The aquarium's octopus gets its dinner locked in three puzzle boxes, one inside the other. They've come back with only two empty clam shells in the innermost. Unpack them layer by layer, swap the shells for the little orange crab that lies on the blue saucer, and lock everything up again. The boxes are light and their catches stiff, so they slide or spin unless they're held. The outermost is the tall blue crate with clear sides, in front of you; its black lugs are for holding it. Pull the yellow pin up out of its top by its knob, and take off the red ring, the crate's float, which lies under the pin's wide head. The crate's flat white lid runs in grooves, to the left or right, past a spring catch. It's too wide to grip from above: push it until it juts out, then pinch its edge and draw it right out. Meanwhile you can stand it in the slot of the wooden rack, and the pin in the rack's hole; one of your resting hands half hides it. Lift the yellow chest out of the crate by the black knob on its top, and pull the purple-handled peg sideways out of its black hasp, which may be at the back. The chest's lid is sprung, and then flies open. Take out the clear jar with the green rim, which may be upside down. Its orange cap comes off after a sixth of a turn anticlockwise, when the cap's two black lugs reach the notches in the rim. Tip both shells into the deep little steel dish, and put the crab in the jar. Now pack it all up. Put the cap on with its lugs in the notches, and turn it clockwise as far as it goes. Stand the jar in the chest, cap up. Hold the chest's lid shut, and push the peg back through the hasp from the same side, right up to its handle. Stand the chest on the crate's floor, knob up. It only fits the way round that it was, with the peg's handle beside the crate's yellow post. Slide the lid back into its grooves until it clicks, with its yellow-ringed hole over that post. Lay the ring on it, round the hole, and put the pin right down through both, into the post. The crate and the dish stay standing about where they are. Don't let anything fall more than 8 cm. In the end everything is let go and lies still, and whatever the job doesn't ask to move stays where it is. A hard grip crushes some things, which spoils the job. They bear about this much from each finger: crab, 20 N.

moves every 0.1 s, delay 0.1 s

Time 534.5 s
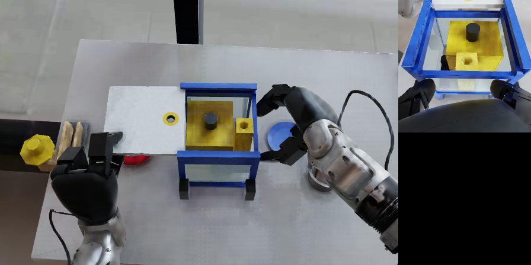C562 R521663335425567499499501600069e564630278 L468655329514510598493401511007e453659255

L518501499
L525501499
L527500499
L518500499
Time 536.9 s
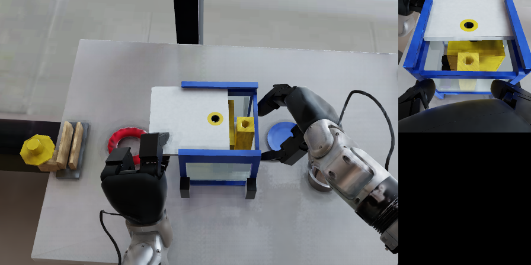C562 R522663335426567499500501600069e564630278 L485656329513511598494401512007e465660256

hold
L499500500500500500526
L499500500500500500526
L499500500500500500517
L496500500501498500512
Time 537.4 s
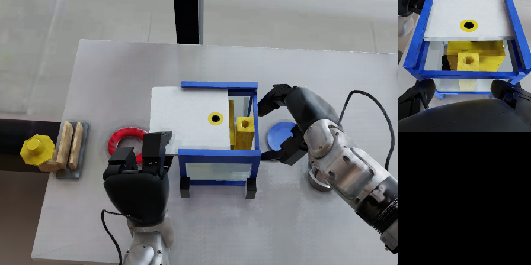C562 R522663335426567499500501600069e564630278 L486656329515512598494401513015e465660256

L496500500501498500509
L497500500500499500507
L497501501500499500506
L498500501500499500505
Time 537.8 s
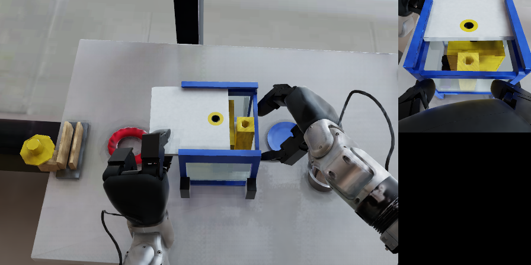C562 R522663335426567499500501600069e564630278 L486656329514511598494401512020e465660256

L499500501500500500505
L491499502500503504505
L482499504500506508500
L476499505499508511500
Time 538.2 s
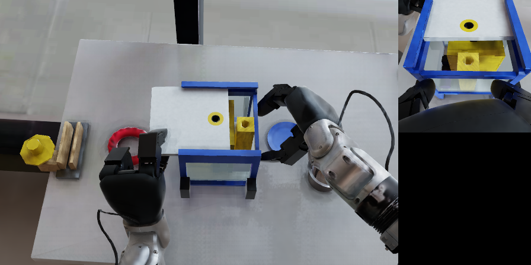C562 R522663335426567499500501600069e564630278 L483656329515512598498401512021e462660256

L475499505499509511500
L479498505499508509500
L483498505500507507500
L490498503500504504500
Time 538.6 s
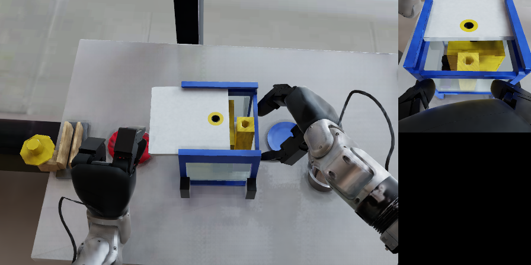C562 R522663335426567499500501600069e564630278 L475656330524516596514402513021e453658257

L493499502
L496506502500499499477
L496515502500499499477
L504512502500499499487
